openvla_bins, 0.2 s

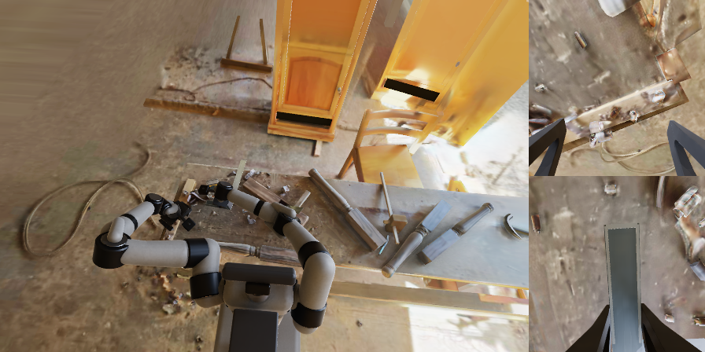R -211 135 1340, -25 51 82, 20 -81 56, 24. L -380 203 1251, -2 56 83, -62 65 -45, 82. Camera 1293, 2 -56 -83

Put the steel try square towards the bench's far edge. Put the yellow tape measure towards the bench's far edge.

125 144 154 127 129 129 0 129 127 129 129 128 129 229
